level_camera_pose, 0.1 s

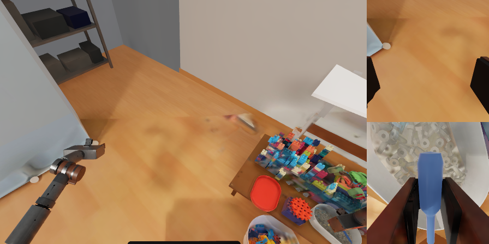R 674 859 158, 20 98 3, 97 -20 13, 17. L -461 766 504, -2 67 74, 100 1 1, 72. Base. Camera 1254, 0 75 66, 100 0 0
R668715289520598503597480513017 L385692376498567574600501501072 B500500500

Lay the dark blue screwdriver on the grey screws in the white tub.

R668715289520598503597480513000
